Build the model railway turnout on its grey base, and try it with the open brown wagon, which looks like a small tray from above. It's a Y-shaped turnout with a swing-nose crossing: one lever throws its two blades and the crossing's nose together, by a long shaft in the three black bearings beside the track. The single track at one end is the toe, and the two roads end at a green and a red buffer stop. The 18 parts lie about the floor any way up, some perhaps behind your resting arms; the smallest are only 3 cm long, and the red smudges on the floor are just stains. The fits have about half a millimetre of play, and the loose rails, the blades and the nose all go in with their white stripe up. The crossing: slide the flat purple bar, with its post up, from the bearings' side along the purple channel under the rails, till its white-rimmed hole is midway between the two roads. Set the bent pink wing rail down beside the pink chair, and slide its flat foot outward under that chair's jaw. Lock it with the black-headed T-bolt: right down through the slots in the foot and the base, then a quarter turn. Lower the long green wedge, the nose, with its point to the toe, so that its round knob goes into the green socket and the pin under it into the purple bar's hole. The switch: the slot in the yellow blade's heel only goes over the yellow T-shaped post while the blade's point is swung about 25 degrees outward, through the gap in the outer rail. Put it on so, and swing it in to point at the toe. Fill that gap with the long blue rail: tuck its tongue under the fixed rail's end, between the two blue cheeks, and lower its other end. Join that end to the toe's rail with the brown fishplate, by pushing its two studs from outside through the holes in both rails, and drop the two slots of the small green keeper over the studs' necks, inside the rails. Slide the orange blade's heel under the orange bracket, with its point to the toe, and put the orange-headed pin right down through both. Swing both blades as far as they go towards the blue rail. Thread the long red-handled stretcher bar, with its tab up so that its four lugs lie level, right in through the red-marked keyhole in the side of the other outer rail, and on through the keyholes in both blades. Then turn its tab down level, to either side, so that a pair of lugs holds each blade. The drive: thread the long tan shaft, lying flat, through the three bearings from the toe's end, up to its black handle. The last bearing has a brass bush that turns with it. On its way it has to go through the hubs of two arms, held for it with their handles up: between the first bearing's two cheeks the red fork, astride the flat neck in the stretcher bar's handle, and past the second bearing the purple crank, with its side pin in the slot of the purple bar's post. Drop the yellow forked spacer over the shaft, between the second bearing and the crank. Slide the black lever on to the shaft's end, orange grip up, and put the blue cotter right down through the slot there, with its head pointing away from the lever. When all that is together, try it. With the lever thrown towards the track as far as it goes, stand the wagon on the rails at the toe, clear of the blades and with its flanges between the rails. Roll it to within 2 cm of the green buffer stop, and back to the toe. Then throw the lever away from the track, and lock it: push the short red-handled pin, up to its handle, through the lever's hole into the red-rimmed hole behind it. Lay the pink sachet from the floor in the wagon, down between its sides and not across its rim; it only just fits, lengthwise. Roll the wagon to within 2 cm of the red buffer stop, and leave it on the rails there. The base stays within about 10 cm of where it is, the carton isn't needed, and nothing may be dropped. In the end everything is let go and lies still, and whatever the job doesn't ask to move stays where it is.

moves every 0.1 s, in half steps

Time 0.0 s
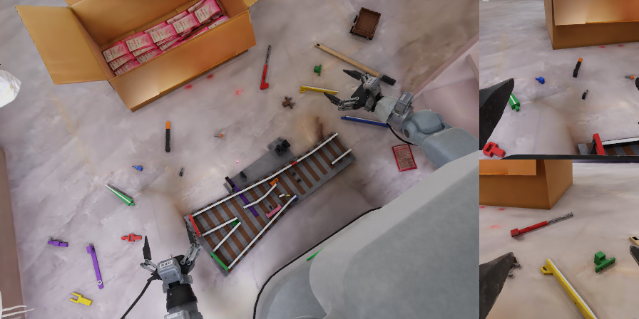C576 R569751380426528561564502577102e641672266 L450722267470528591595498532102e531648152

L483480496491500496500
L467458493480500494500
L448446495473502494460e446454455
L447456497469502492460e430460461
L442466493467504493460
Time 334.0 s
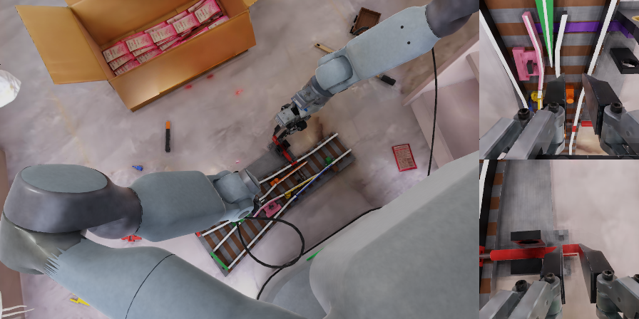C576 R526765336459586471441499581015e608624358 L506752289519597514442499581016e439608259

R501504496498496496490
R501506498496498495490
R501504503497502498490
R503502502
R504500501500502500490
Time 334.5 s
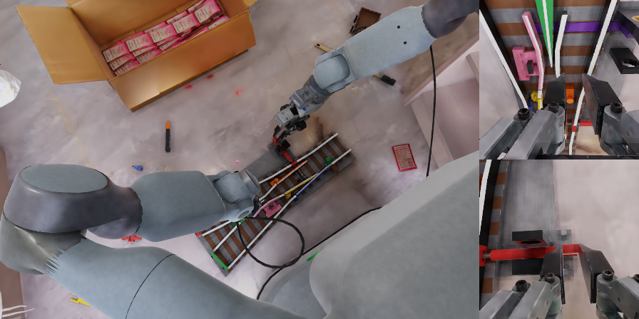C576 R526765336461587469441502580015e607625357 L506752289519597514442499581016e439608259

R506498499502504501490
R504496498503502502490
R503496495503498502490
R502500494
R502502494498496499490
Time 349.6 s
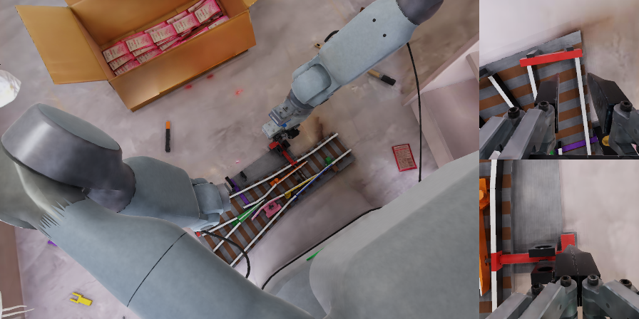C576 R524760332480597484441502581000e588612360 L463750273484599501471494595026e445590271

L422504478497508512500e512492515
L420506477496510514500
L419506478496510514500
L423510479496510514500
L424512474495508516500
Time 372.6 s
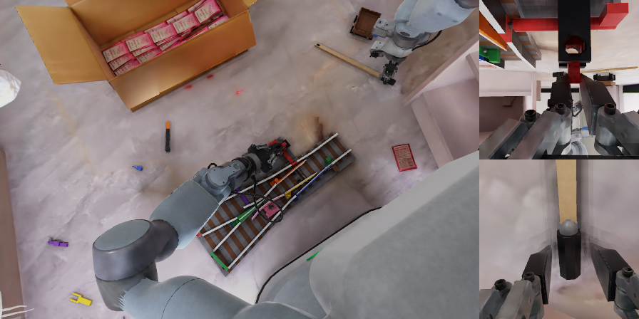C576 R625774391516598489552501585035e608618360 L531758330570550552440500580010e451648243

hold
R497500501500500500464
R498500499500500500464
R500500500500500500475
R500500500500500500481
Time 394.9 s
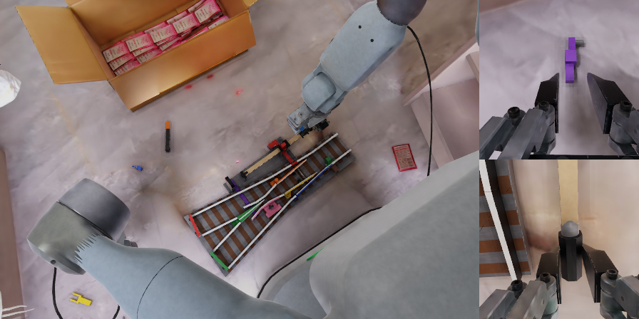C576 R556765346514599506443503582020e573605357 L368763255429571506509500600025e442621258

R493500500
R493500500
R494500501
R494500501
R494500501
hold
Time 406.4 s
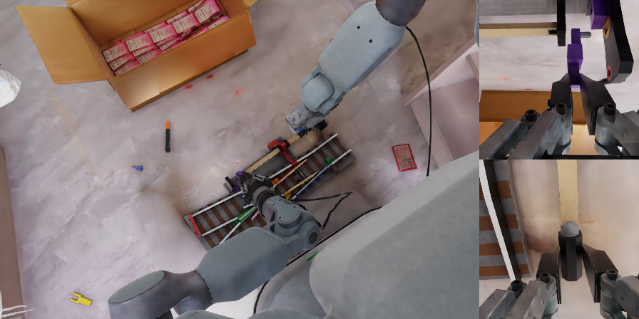C576 R555765346514599506443503582020e572605357 L496751306459571558418500442010e457659222

hold
hold
hold
L498502499497500501492
L499502497
L500502500
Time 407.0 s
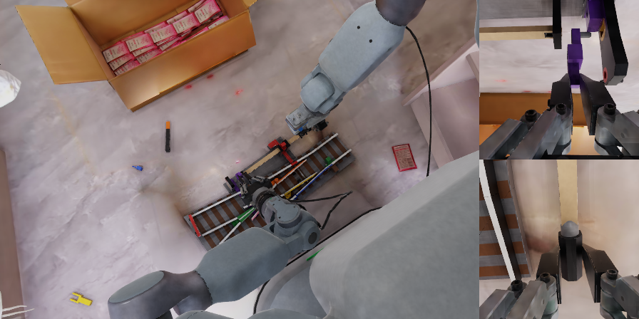C576 R555765346514599506443503582020e572605357 L496751305459572557418499442010e457659222

L501504503
L501508503e511510483
L501510503e513512480
L497512498
L496510499
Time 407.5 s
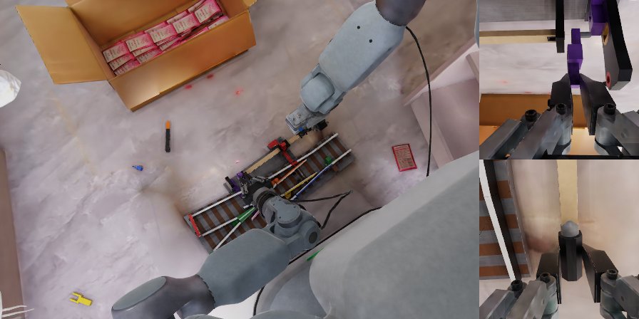C576 R555765346514599506443503582020e572605357 L497752306459572557418499442010e458660219

L496508502
L499508502
L501508503
L501508503e511510486
L501508503e514510483
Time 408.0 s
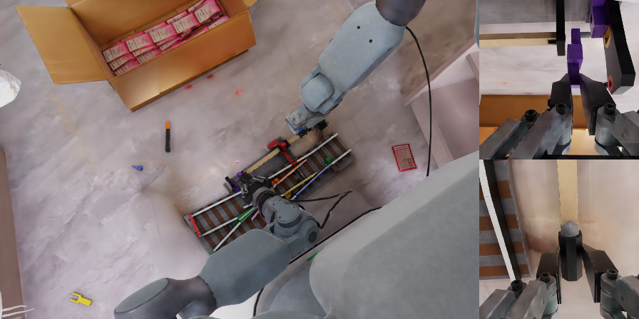C576 R555765346514599506443503582020e572605357 L497754306459571557418499443010e459661218

L498512499
L497516501
L499518502
L499514502
L499514502
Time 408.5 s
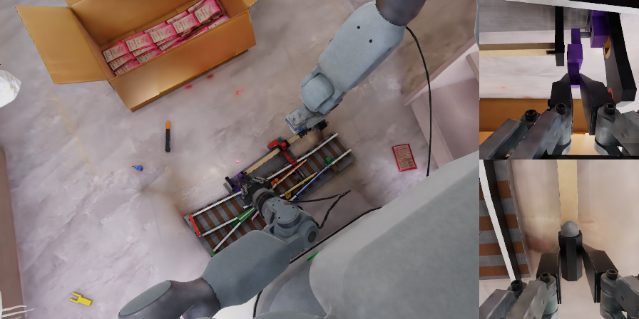C576 R555765346514599506443503582020e572605357 L497757306459571557418499442010e461662217

L499516502e514510490
L500514500e514510485
L498508499
hold
hold
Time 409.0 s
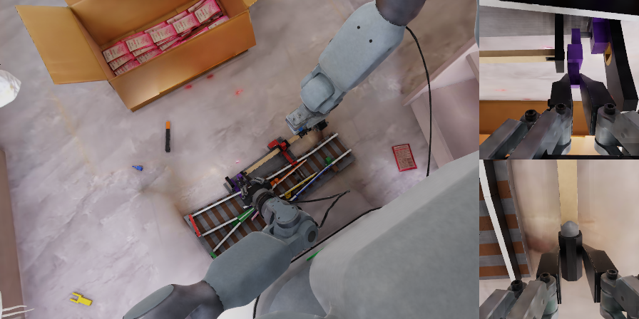C576 R555765346514599506443503582020e572605357 L496758306459572557418499442010e463663215

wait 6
L498500499
L497500498501498498492
L497500498
L495500497
L495502497
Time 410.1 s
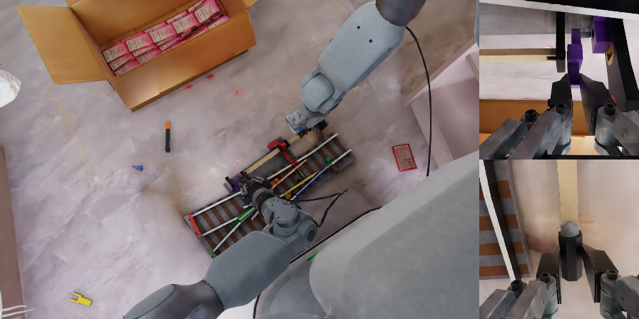C576 R555765346514599506443503582020e572605357 L496758306459571557419500442010e463663215

L495502497
L495502497e504504486
L494502494e506504483
L494502491
L495502492
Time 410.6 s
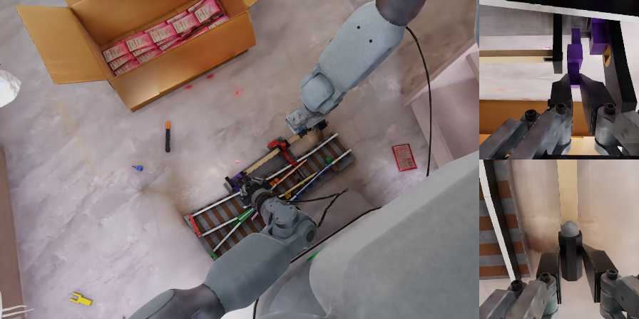C576 R555765346514599506443503582020e572605357 L496759306459572557419500442010e463664213

L496500495
L496500495
L493498496
L494498494
L494498494
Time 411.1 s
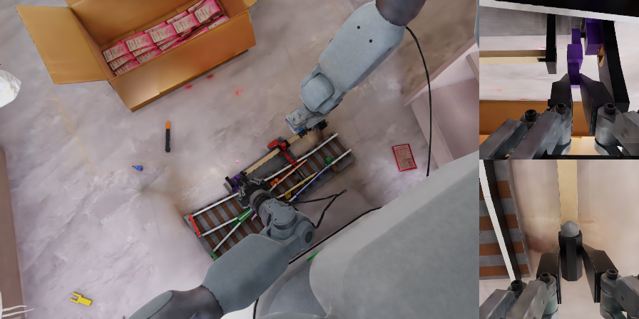C576 R555765346514599506443503582020e572605357 L494759305459571557419500442010e463663212

L496498495e504502483
L498498496e505502484
L501498496
L501498498
hold
L501498496
L501498496
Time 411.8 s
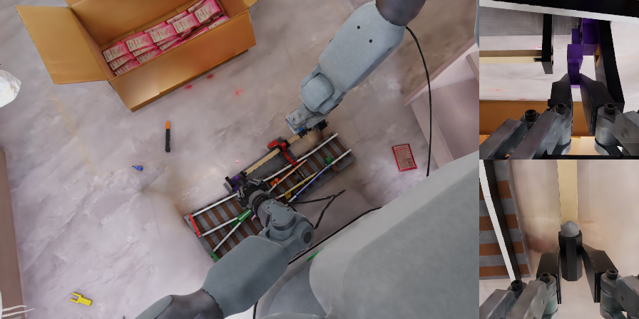C576 R555765346514599506443503582020e572606357 L494759305459571557419500442010e463663211

L502500494
L503500495
L502500497
L502498497
L502498497
L502500497
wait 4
R495500497 L501498496
R490500493 L502498497
R487500491
R483500489
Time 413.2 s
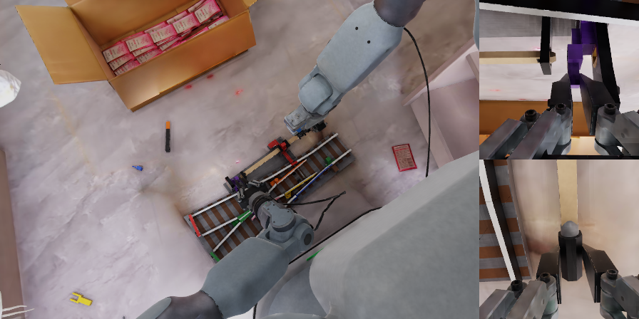C576 R554765345514599506443503582020e572606356 L494759304459571557419500442010e463663210

R488500492
R492500495
R495500497
R494500494
R495498497
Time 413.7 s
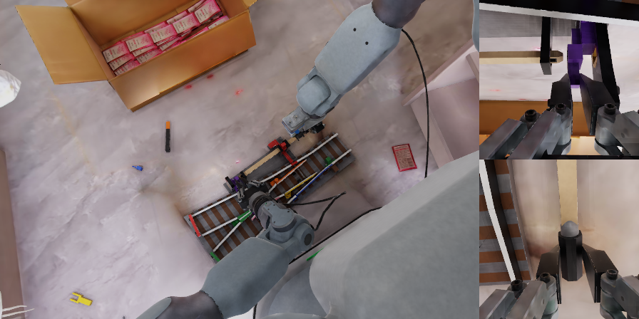C576 R553765344514599506443503582020e571606356 L494759304459571557419500442010e463663210

R494498498
R494498498 Le508504491
R493500500 Le509504489
R496500499
R494502498
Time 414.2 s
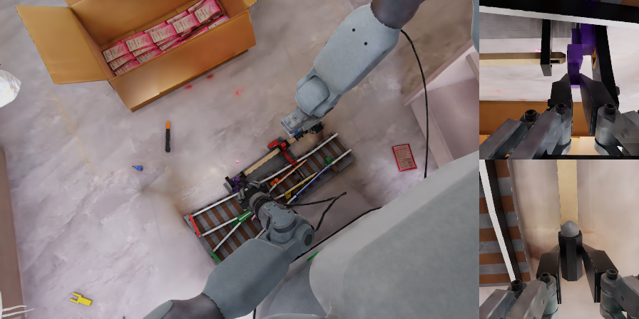C576 R552765344514599506443503582020e571606356 L494759303459572557419500442010e464664208

R495502497
R496500495
R498498496
R496498495
R495498497
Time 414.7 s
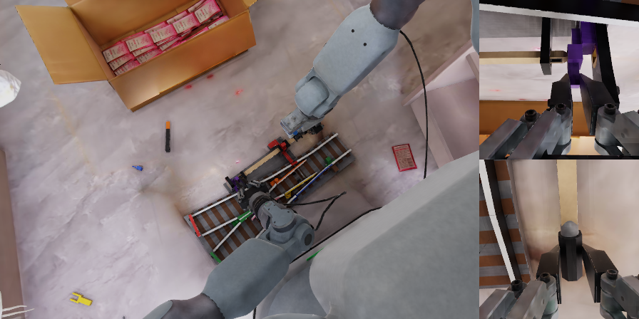C576 R552765344514599506443503582020e570606356 L494759304459571557419500442010e464664208

R495500497
R493500496 Le508504491
R492500495 Le509504489
R492500495
R490500493
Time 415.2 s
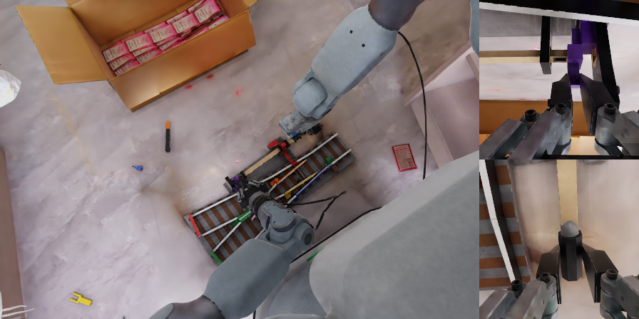C576 R551765343514599507443503582020e570607356 L494758304459571557419500442010e465664207

R492500495
R493500496
hold
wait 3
L500500500500500500514
L500500500500500500506
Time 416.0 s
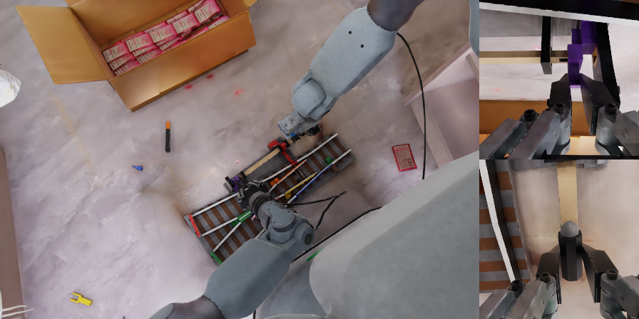C576 R550765343514599506443503582020e569607355 L494758304459571557419500442014e465664207

hold
hold
hold
hold
L504482493
L508466488
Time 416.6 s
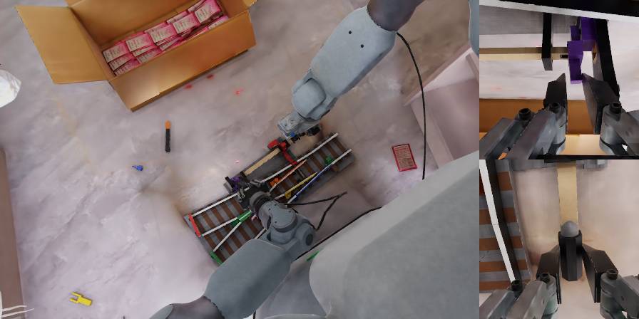C576 R550765342514599506443503582020e569607355 L495756303459571557419500441015e465664206

L510458485
L511458483
L508474488e503498478
L503492495e506502483
L497500498
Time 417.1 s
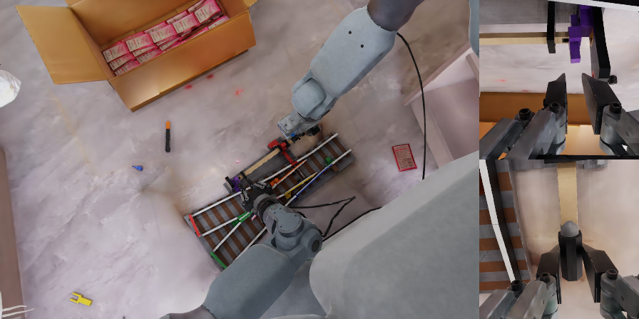C576 R550765342514599506443503582020e569607355 L497750301459572557419500442015e464663203

L496500499
L496500499
L496500499
L496500499
L496500499
L496500499
hold
R495500497
R488498492
R485498490
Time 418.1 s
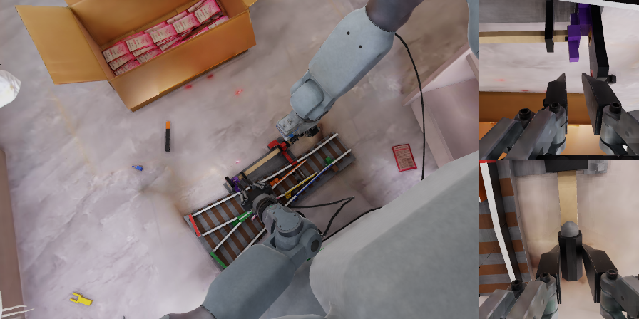C576 R549765341514599506443503582020e569607355 L496750301459571557419500442015e464663203

R487500491
R492502495
hold
R503500499
R503500499
R501498498
R500498500
R497500501
hold
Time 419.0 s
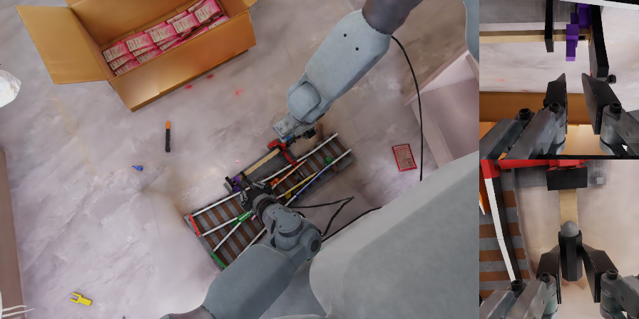C576 R547765340514599506443503582020e568607354 L496750301459571557419500442015e464663203

R497502501
hold
R500502500
R501500498
hold
R501498498
R498498499
hold
R497498501
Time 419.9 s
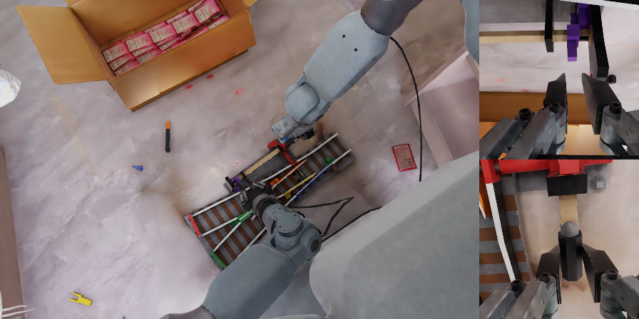C576 R546765340514599506443503582020e567608354 L496750301459571557419500442015e464663203

R496500502
R497500501
R498500499
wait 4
R493500496
R487500491
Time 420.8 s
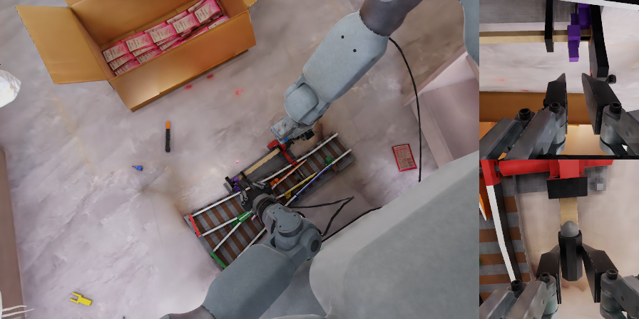C576 R545765339514599506443503582020e566608354 L496750301459571557419500442015e464663203

R482500488
R485500490
R487500491
R487500491
R492500495
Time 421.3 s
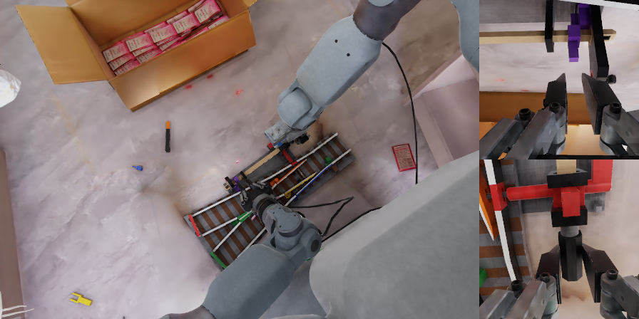C576 R541765336514599506443503582020e564609353 L496750301459571557419500442015e464663203

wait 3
R501500498
R498500499
R497500498
R496500499
R496500499
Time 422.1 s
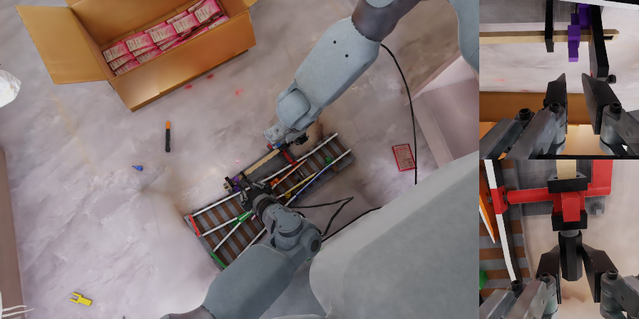C576 R541765336514599506443503582020e564609352 L496750301459571557419500442015e464663203

R496502499
R495502497
R495500497
R496500495
R494500494
R493498493
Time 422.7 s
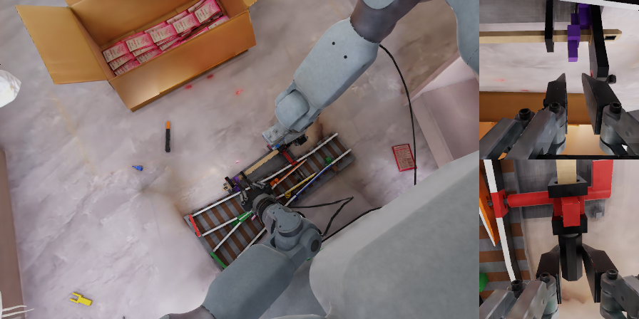C576 R540765335514599506443503582020e563609352 L496750301459571557419500442015e464663203

R493498496
R495498497
R495498497
R492500497
R493500496
R495500497
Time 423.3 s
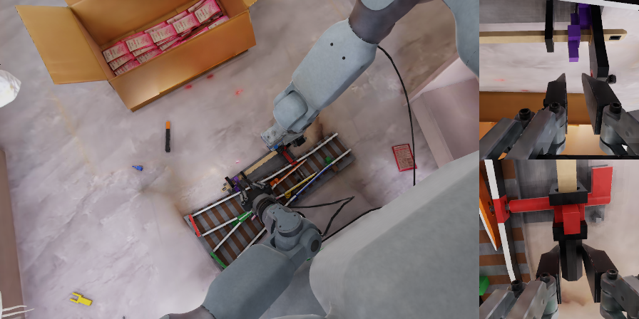C576 R539765335514599506443503582020e563609352 L496750301459571557419500442015e464663203

hold
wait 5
R500500500500500500514
R500500500500500500512
R500500500500500500510
R510502499
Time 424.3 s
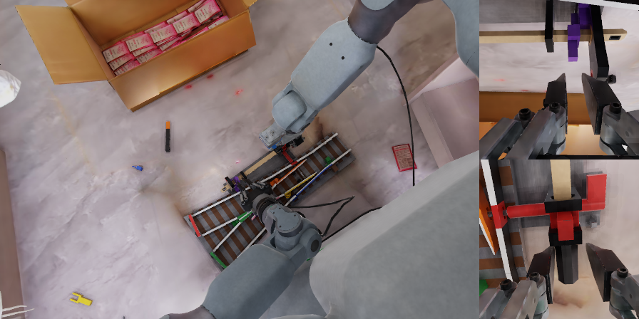C576 R537765335513599506443502582030e563609352 L496750301459571557419500442015e464663203

R510502499
R510502499
R507502500
R504480498
R502460497
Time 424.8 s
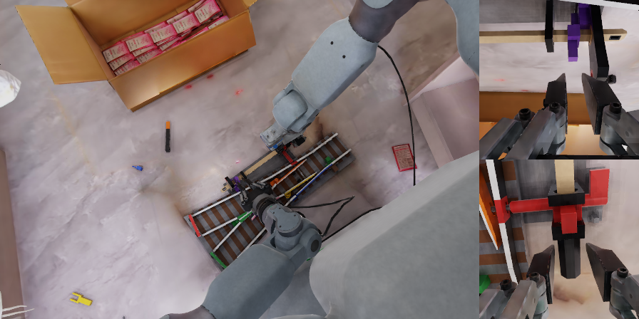C576 R538763334514599506443503582030e563608352 L496750301459571557419500442015e464663203

R497448498
R497448498
R499470497
R501490498e492486497
R502498497e491494496
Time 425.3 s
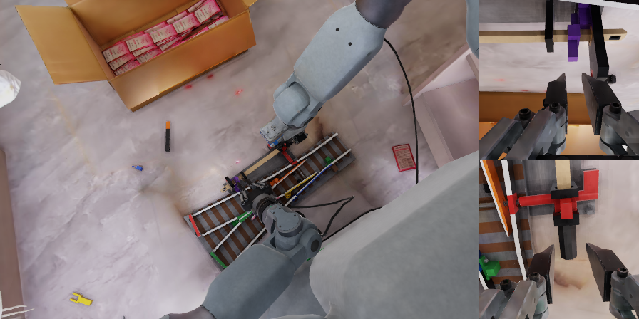C576 R538755334514599506443503582030e563601353 L496750301459571557419500442015e464662203

hold
hold
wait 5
L499482480495492492500
L499462461492486483500
L496458462490482475515
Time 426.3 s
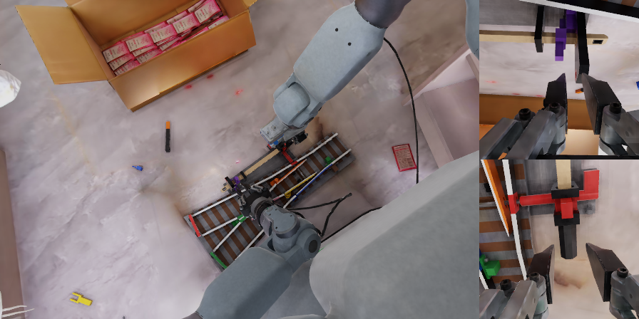C576 R538755334514599506443503582030e563600353 L495747295461577550423503436017e462660199

L492468468491478470515
L481472474494476470511e484472459
L481474471494476470500e483466453
L474478466494476470500
L470478469498476470500
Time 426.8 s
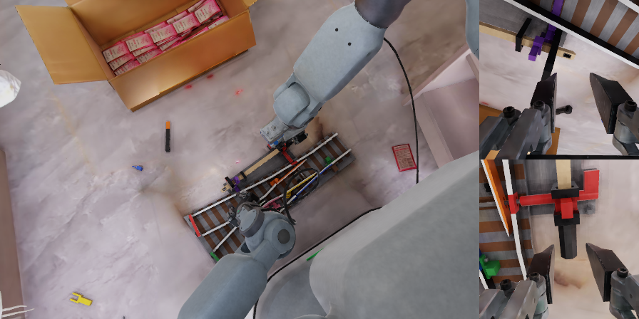C576 R538755334514599506443503582030e563600353 L490742286476590536442517420030e455650190

L464480467500474471500
L464482464500474471500
L461484465500474471500
L457486463501474472500
L456488462503474473500
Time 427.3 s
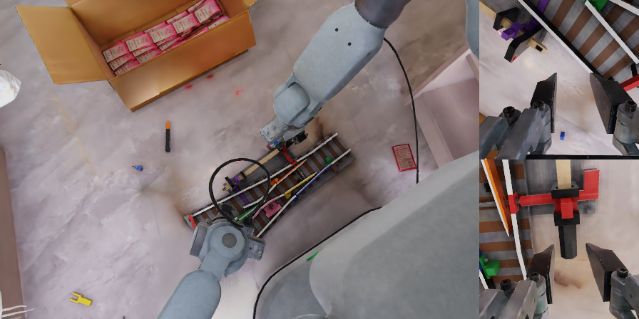C576 R538755334514599506443503582030e563600353 L482739276494594533469529410030e448631179

L455490459503474473500
L452492457503474473500
L446498455504472476500
L444500454504472476500
L448502452504472476500
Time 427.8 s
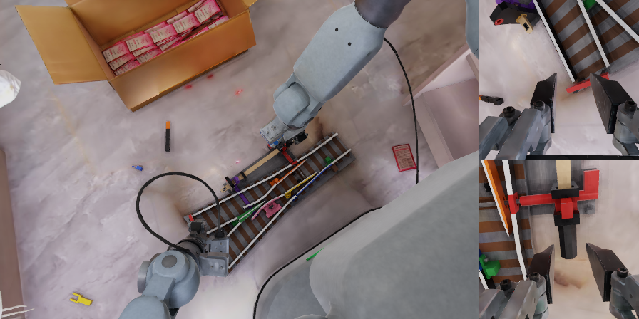C576 R538755334514599506443503582030e563600353 L472737266510592538501538407030e443609172

L441504452505472477500
L443506451505470477500
L440508449506470480500
L446508448506470480500
L448512445504470479500
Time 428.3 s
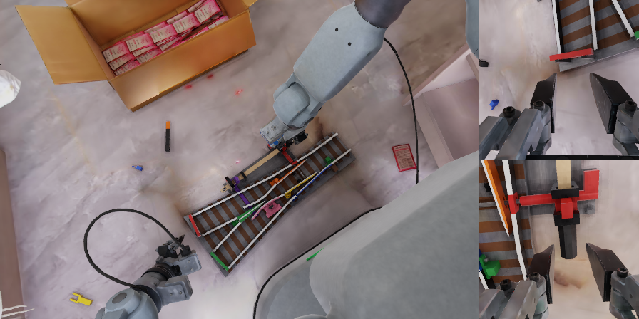C576 R538755334514599506443503582030e563600353 L459737257518585549534541415030e440595173

L447512446506470480500
L465510463502482489500
L468512465501484491500
L471504474506480487500
L465510465505480489500
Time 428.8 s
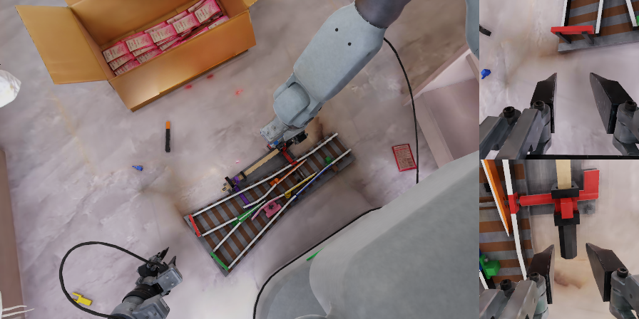C576 R538755334514599506443503582030e563600353 L451737250518580557554540426030e440592173

L480508475502488494500
L484508480501490496500
L488504485503488495500
L485508483503490495500
L489508483502492494500
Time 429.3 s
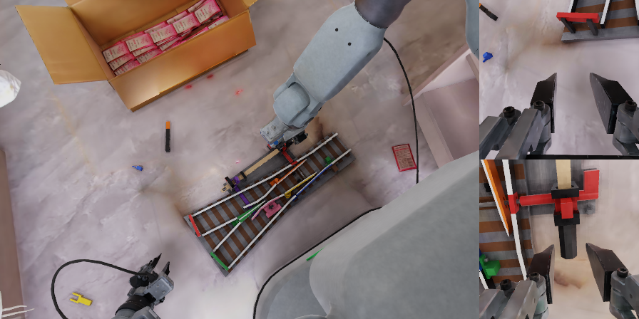C576 R538755334514599506443503582030e563600353 L446738246516577561563540433030e440593173

L488506485501490496500
L488506485501490496500
L491506485502492494500
L493506488502494497500
L498506492
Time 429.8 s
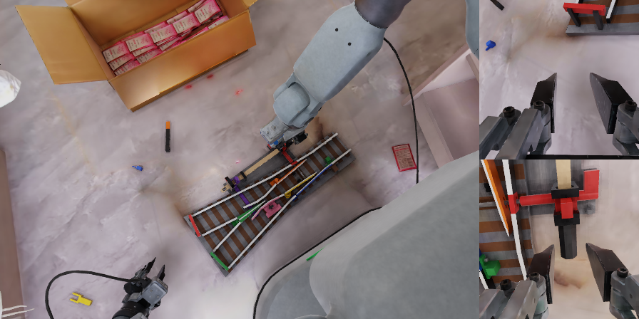C576 R538755334514599506443503582030e563600353 L444738244515576564568539438030e440594173

L503504495
L502502497
L502502497
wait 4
L481504485504486493500
L461506472509472487500
L452514457510466485500
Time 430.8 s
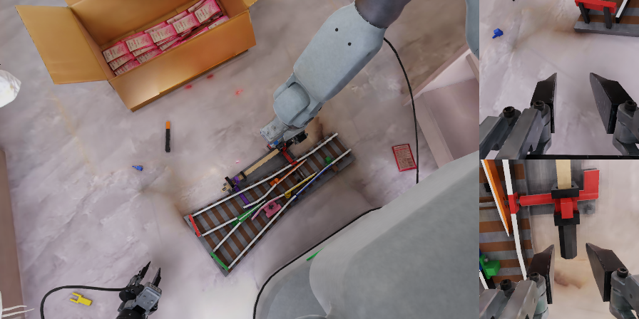C576 R538755334514599506443503582030e563600353 L439739241511571569579536450030e441596172

L451514458509466487500
L453516458509466487500
L453512462510466488500
L456516462509466489500
L456516464509464489500
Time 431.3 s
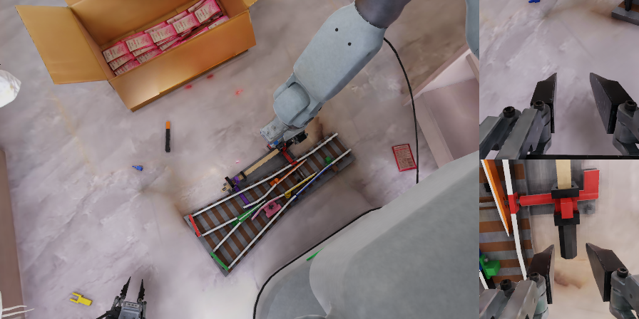C576 R538755334514599506443503582030e563600353 L428742233495564577594529481030e444604169

L458516466509464489500
L454510468511462490500e566542431
L444508466512460493500
L448510471510462495500
L455512478510462495500
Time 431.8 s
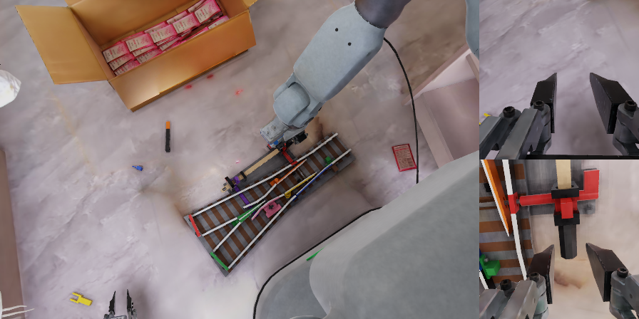C576 R538755334514599506443503582030e563600353 L417745225474558577596521517030e456614157

L459512478510462492500e552538467
L460514481510464492500e562540464
L454510479509462497500
L457510482509462497500
L464512486509462497500e559544479
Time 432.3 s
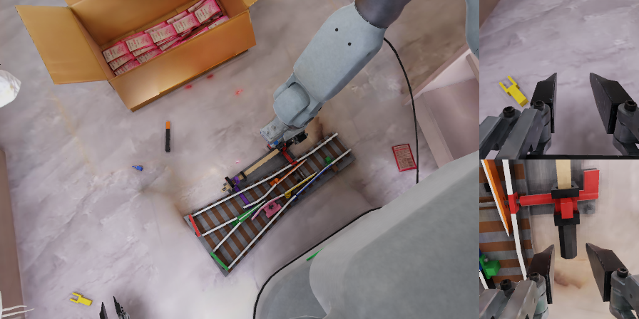C576 R538755334514599506443503582030e563600353 L408750219452554569586513549030e468623151

L464514489509462497500e569550478
L461512487511460498500
L461510494510460499500
L466514497508460498500
L473514501509462497500e557554504
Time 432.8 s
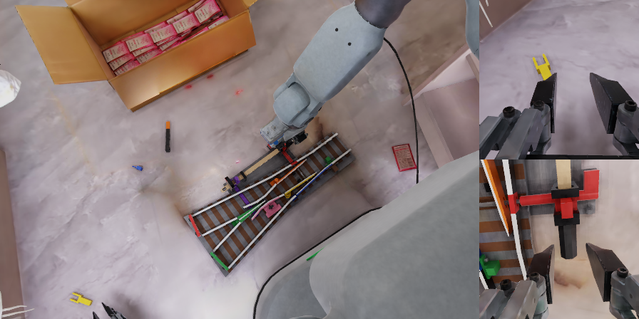C576 R538755334514599506443503582030e563600353 L400755214432552551563507577030e481634149

L473514504511462498500e561558509
L468512501510460499500
L468512505509462501500
L474516511506474502500
L480520513504488501500e521542526
